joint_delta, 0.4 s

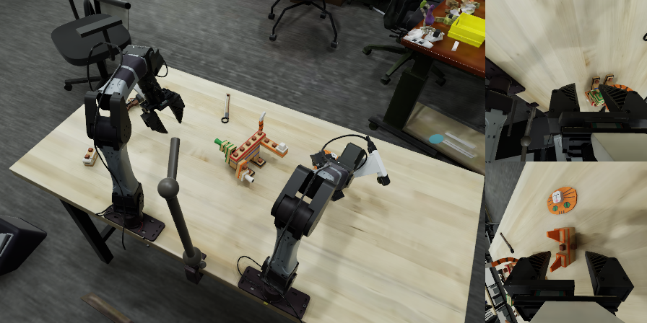R joints -9 95 57 -20 -25 35, 411 -231 65, 55 34 -77, -41 -69 -60, 77. L joints 17 96 93 -88 17 -53, 294 281 168, 6 -29 -96, 94 -31 15, 54. Camera -382 -345 1064, 56 29 -78, 47 -88 0

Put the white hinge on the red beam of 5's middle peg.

R491448567362487469501 L662483422558312500523
